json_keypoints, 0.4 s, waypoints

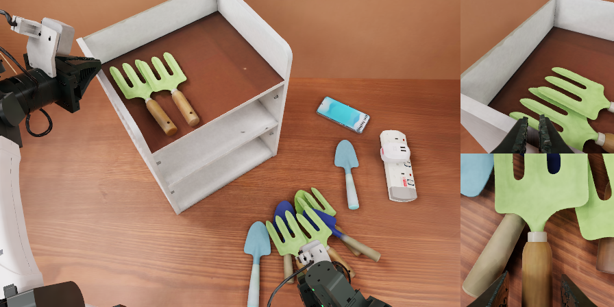R 157 -134 28, 53 28 -80, 46 -89 -1, 35. L 420 284 414, 80 -46 -39, -51 -86 -1, 7. Camera 4 7 861, 48 5 -87, 4 -100 -3
{"right": {"points": [93.3, -167.5, 123.7, 144.5, -109.2, 28.1, 170.0, -158.3, 27.8]}, "left": {"points": [324.8, 339.2, 460.3, 413.7, 271.9, 413.7, 427.3, 295.2, 413.9]}}

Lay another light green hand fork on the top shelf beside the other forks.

{"right": {"points": [90.6, -170.6, 116.5, 140.1, -114.7, 18.6, 165.2, -163.6, 18.8]}, "left": {"points": [327.5, 340.9, 455.8, 415.2, 273.3, 407.9, 428.5, 295.6, 407.7]}}
